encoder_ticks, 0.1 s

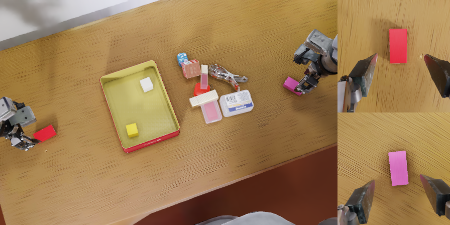R joints 44 13 -110 89 60 -38 -28, 409 -474 72, 12 9 -99, 60 -80 0, 63. L joints -5 -38 54 -70 -17 15 63, 529 304 72, 5 -31 -95, -99 -15 -1, 62. Camera 110 50 1290, 27 -10 -96, -34 -94 0
2544,2196,802,3057,2730,1614,1734,63,1992,1611,2660,1256,1854,2218,2759,62

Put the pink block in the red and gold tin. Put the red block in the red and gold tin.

2536,2201,800,3052,2733,1619,1737,64,1996,1610,2660,1258,1853,2219,2754,63
